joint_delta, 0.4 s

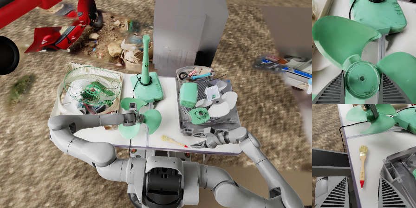R joints -138 -67 40 -132 30 -29 58, 316 -199 125, 17 63 -76, 96 -27 0, 68. L joints 2 74 112 -140 -126 0 63, 472 183 89, 48 -4 -88, 13 -98 12, 81. Camera -179 27 1293, 54 3 -84, 8 -100 2

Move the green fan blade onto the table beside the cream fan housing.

R500500500500500500500501 L494504513513476513466459
